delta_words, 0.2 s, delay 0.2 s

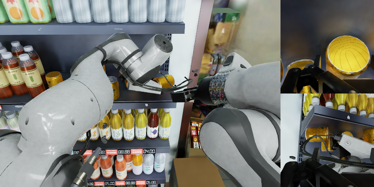R 142 332 483, -34 56 75, -91 0 -41, 88. L -41 442 735, -33 75 57, -94 -28 -18, 89. Camera 474, 0 57 82, 100 0 0

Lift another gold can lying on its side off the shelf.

R right 0 L left 2 down 4 away 4 tipaway 1 cw 1
